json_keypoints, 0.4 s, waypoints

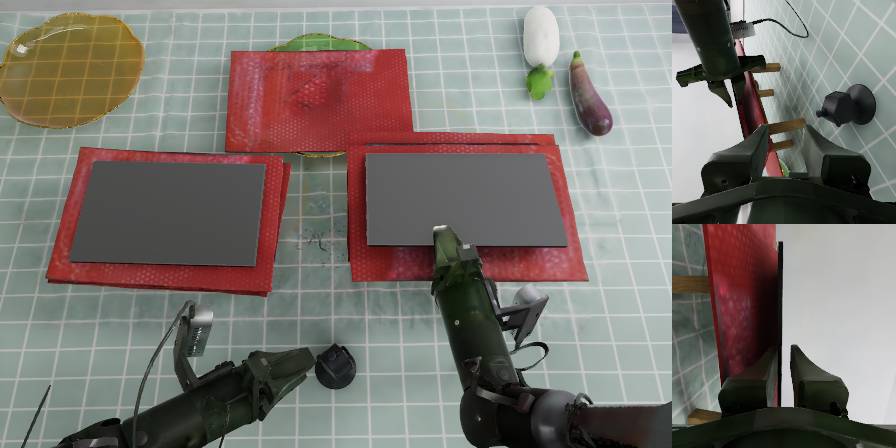R 304 -115 146, 97 16 -19, 19 2 98, 12. L 154 58 129, 50 -78 -38, -21 31 -93, 30. Camera -8 1 813, 45 2 -89, 1 -100 -2
{"right": {"points": [187.3, -134.1, 168.9, 300.7, -115.3, 130.9, 306.6, -114.8, 161.8]}, "left": {"points": [93.6, 152.0, 174.0, 148.4, 66.3, 105.5, 158.8, 50.4, 152.1]}}

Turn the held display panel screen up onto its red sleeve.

{"right": {"points": [199.4, -134.5, 193.3, 296.1, -115.2, 120.9, 316.5, -115.2, 163.6]}, "left": {"points": [93.6, 152.3, 173.8, 148.4, 66.8, 104.9, 159.4, 50.9, 152.5]}}
